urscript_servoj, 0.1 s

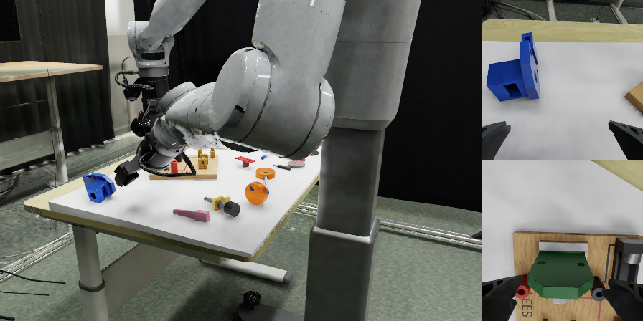R joints 4 -94 -77 -51 148 45 11, 499 -115 103, -3 -1 -100, 46 -89 -1, 69. L joints 87 -61 -46 -98 -50 21 32, 436 71 64, 73 -22 -65, -17 -97 14, 79. Camera -139 736 389, 41 -85 -32, -90 -43 0
servoj([0.0771, -1.6372, -1.3509, -0.8972, 2.5809, 0.7814, 0.1946]) # right
rq_move(31) # right
servoj([1.5149, -1.0644, -0.8007, -1.7077, -0.8713, 0.3588, 0.5607]) # left
rq_move(0) # left

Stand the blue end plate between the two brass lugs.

rq_move(30) # right
servoj([1.4616, -1.0910, -0.9332, -1.6491, -1.0352, 0.4325, 0.5795]) # left
